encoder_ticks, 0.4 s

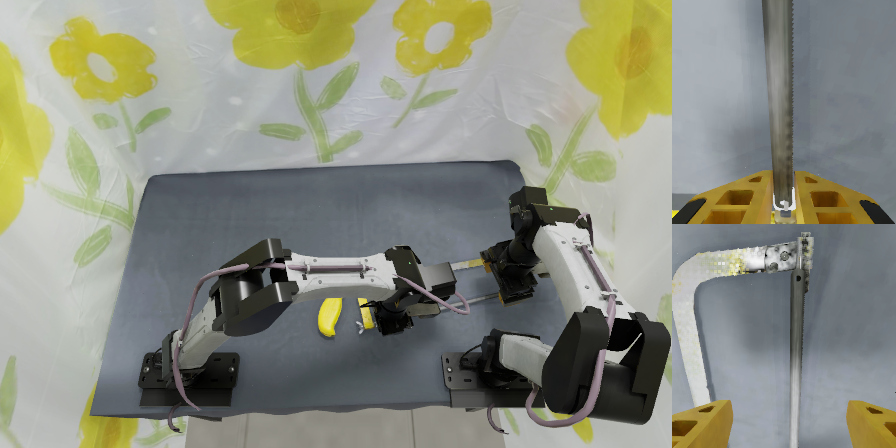R joints -8 68 43 -67 0 68, 163 -329 83, -1 1 -100, -97 -24 1, 57. L joints -76 128 99 -63 1 1, 102 -100 27, -1 2 -100, -97 -23 0, 9. Camera -146 -14 872, 50 2 -87, 0 -100 -2
1957,2816,2542,1287,2048,2826,57,1182,3507,3179,1336,2055,2056,9

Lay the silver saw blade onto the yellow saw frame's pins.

1957,2816,2542,1287,2048,2826,56,1181,3520,3200,1320,2058,2057,0
